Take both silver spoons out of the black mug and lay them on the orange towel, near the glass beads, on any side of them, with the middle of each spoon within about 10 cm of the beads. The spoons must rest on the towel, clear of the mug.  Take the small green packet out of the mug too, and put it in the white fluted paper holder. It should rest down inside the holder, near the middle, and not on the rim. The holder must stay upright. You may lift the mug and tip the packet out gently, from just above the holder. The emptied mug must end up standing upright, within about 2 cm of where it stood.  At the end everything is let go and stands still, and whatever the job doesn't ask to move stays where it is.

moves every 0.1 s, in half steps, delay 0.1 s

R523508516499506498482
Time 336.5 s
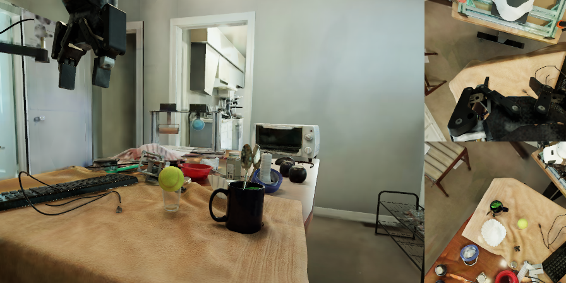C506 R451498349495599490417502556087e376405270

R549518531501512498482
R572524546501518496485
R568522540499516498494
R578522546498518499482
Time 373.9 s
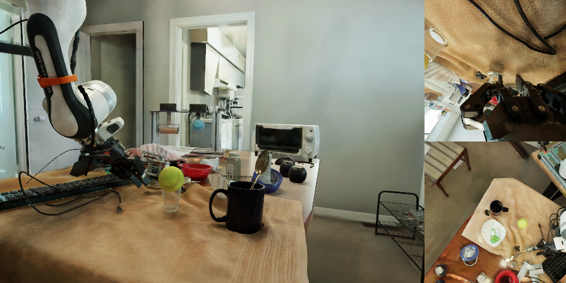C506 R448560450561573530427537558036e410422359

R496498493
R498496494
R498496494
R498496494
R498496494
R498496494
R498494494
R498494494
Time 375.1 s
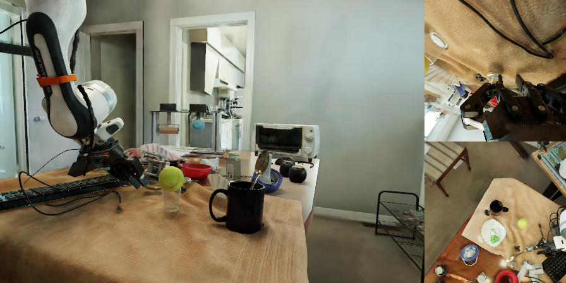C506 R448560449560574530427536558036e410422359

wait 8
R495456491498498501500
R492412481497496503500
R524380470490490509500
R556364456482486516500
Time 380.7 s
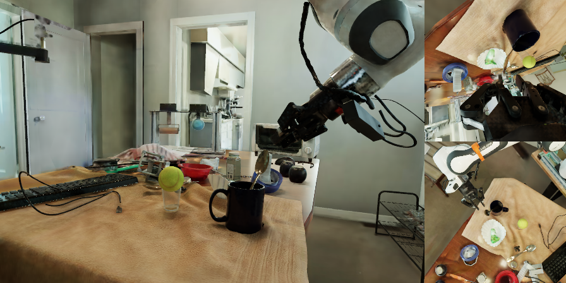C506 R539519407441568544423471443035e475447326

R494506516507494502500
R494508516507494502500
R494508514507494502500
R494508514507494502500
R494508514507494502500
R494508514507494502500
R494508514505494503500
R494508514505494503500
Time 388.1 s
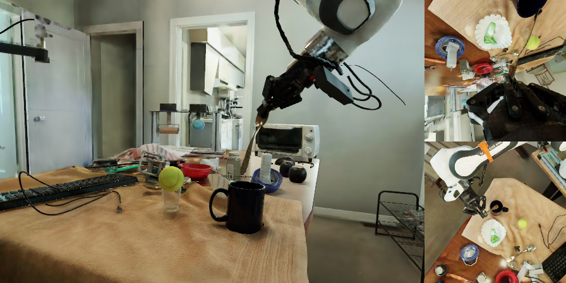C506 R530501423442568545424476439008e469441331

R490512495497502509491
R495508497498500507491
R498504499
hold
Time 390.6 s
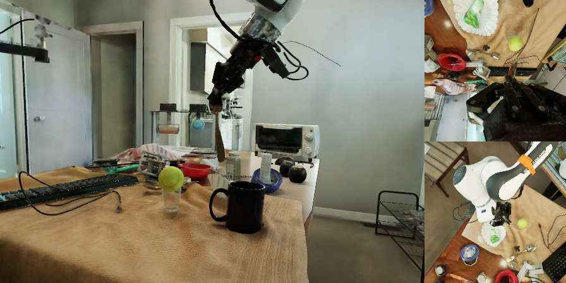C506 R496495427446582517455488412008e450419333

R433518486502458464491
R444518487503460468491
R450520488504462470491
R455522488505462469491
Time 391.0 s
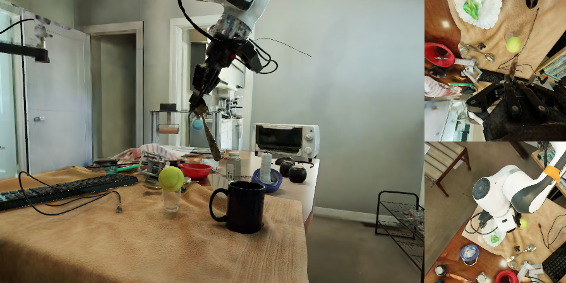C506 R485497427455589507471493404008e442412332

R453524491505462469491
R454524493505462469491
R452524493503462468491
R453526495503460468491
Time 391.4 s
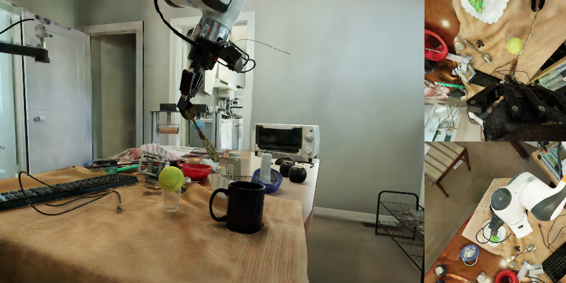C506 R477501428464593501486496401008e436409331

R451528496505458467491
R453530497505458467491
R453530497505458467491
R457530496505458469491
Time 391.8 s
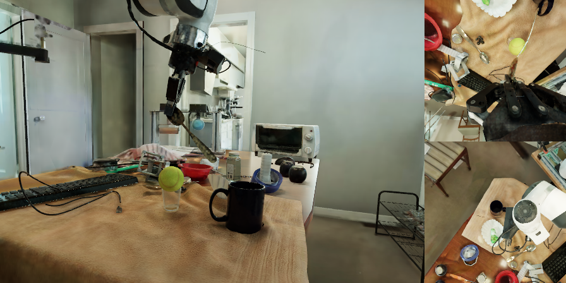C506 R468506429476597496503496400008e430406331

R460530497505458469491
R464530498506458471491
R466530498504458472491
R468530499504460472491
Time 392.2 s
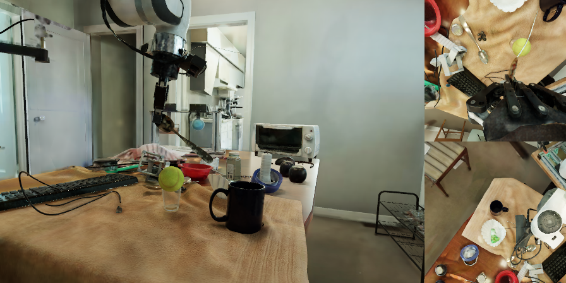C506 R461511430488599493520495402008e425404330

R471530500504460472491
R473530502505462474491
R473528502505464476491
R473538502507458473491
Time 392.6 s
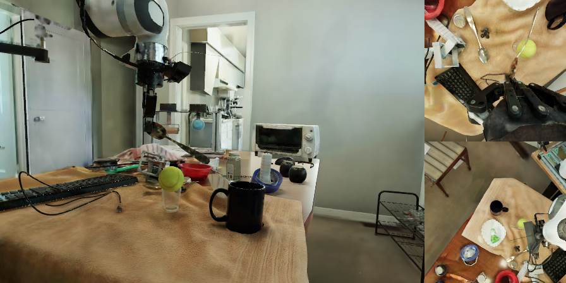C506 R455517430500600491534492406008e422404331

R470550503505454469491
R471566502507448467491
R473576502504448465491
R482560503505462474491
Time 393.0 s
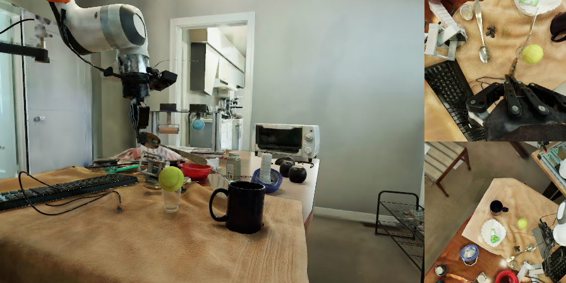C506 R451526430515599493552486416008e420404332

R492566502506466477491
R504574505506466479492
R511560507506472484491
R508572506506472484492
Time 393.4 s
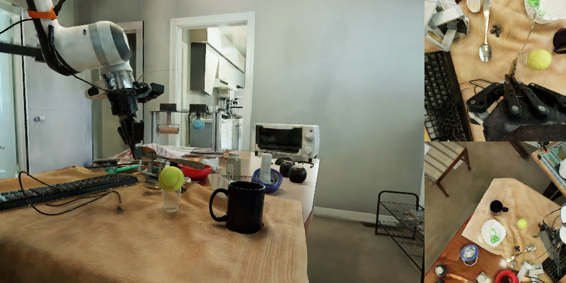C506 R450536428527596497563480425008e420405334

R507576508505470482492
R503564512506474484492
R500564508505476488492
R501558510506480492492
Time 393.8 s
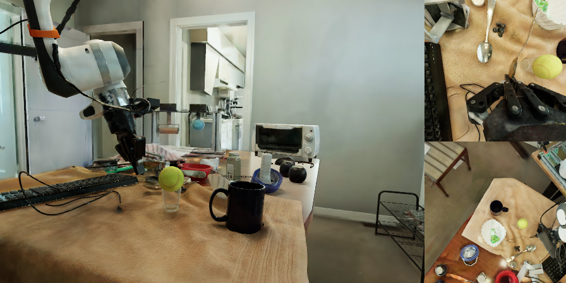C506 R452546427535594500570474433008e423408339

R505550509507484494492
R503540510505486496492
R501534510505490496492
R499528511506492498492
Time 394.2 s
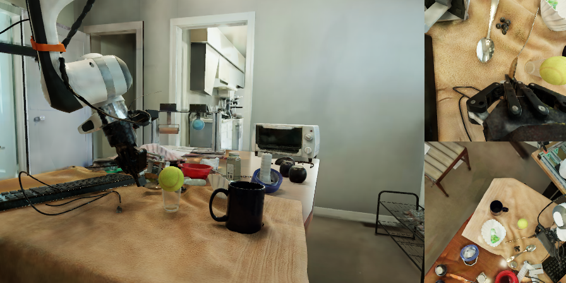C506 R453554426538592502572472437008e425411343

R498524513506492498492
R496518514504494501492
R496522514504494501492
R495526512504494501492
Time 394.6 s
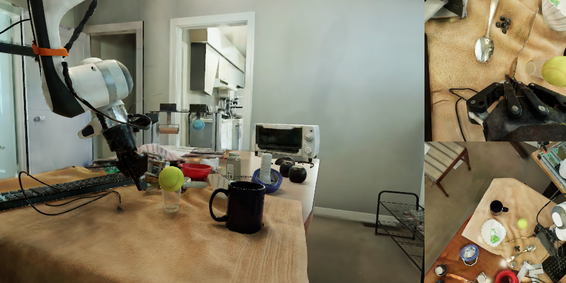C506 R454556426539592503572471437008e425412344

R497530511504494501492
R497530511503494503492
R495530512503494503492
R496526514503494503492
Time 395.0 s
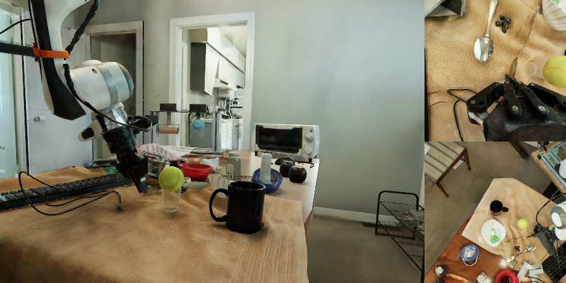C506 R454557425540592503572471437008e425412344

R494524514503494503492
R494522514503494503528
R494520514503494503528
R494520516503494503527
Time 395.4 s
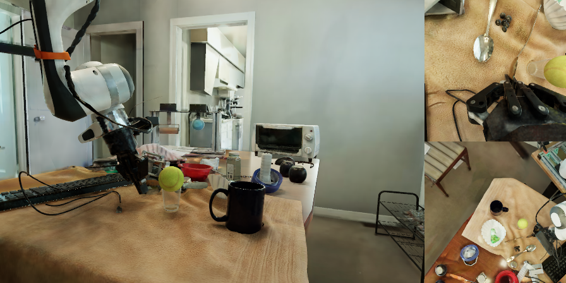C506 R455558425539592503572471437013e426413345

R495514518504494501519
R496508520504494501510
R496504522506494500500
R496504522506494500500
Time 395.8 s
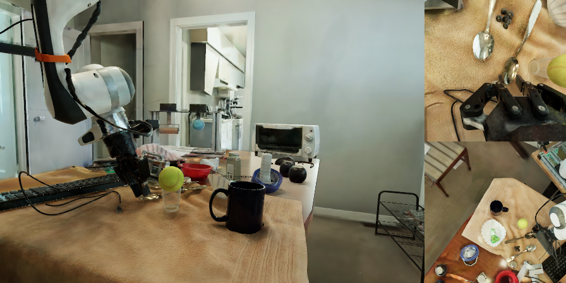C506 R454560424539592502572471437036e426414346

R496504520506494500500
R496504520504492501500
R496504520504492501500
R496504520504492501500
R496504520504492501500
R496504520504492501500
R496504520504492501500
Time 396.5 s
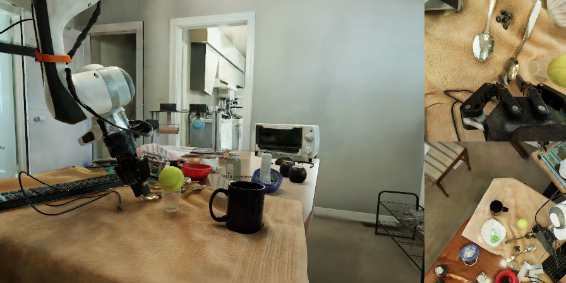C506 R454560425539592503573472437036e426414346

R496504516504494499500
R497504511
R498502507
R497500505
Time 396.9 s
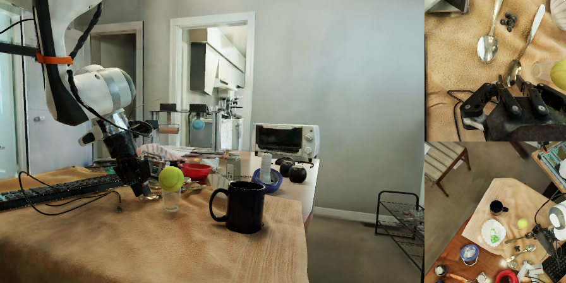C506 R454560426539592505574472439036e426414346

R499500504
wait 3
R492456500
R483412499
R476370495500500500512
R471340486498500501512
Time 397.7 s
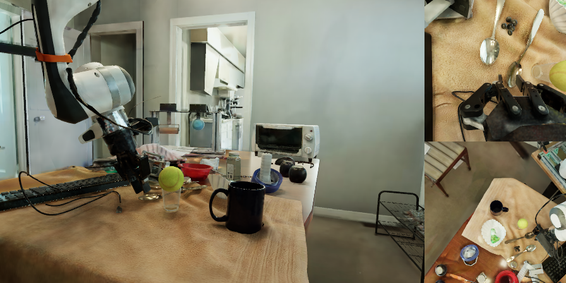C506 R453557429538592507574474438037e425412345

R472328469496498499522
R472330456493498498513
R483380449491498498511
R489428449491498498500
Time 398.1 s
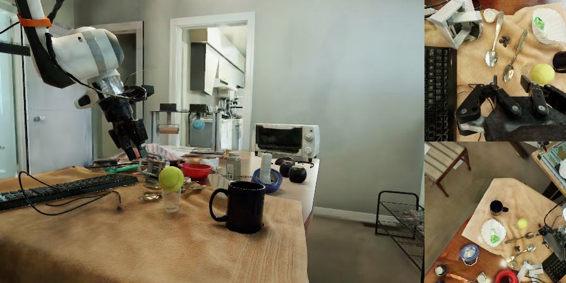C506 R449534433538592509574476437058e418404334

R496472451489498499500
R499496454490500501500
R499502461490500503500
R498500465490500503500
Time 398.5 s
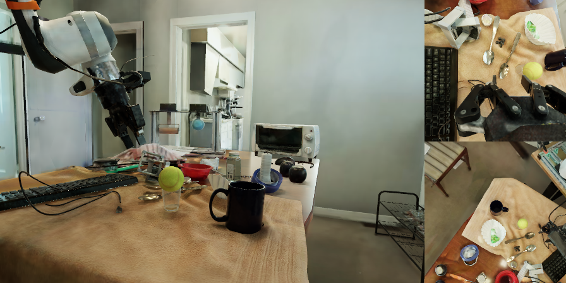C506 R448528430539592509574475438059e414401328

R497498470492498502500
R498496471492498502500
R496496472492498502500
R496496472492498502500
R496496472492498502500
R496496472492498502500
R498494473494500500500
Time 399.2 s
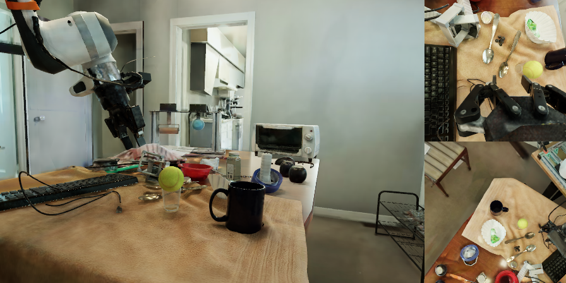C506 R448529429538592508574474438059e414401328

R500492479
R500492487
R500494492
R500496494
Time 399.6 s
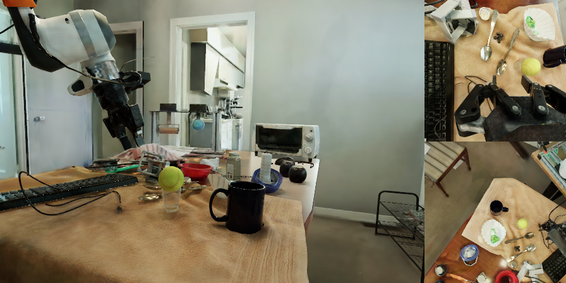C506 R448528427538592506574473439059e414400327

R501496496
R501496496
R499496496
R499498498
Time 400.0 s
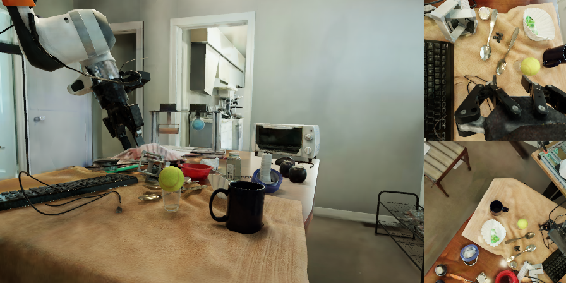C506 R448528427538592506574473439059e414400327

hold
hold
hold
hold
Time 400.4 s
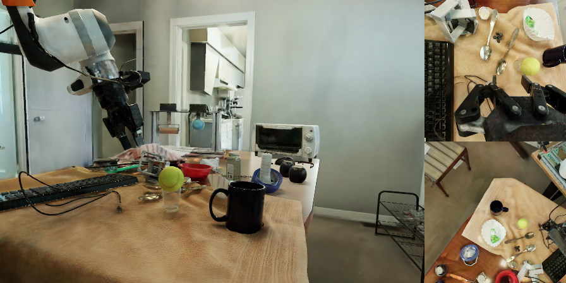C506 R448528426539592506574473439059e414400327

hold
hold
hold
hold
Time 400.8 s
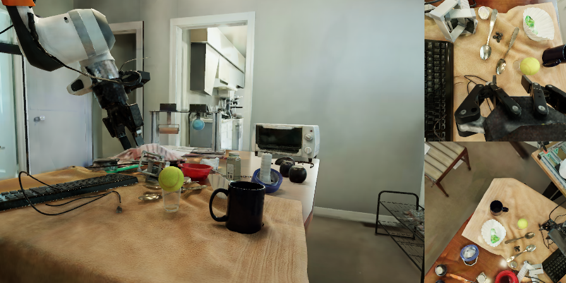C506 R448528426539592506574473439059e414400327

done
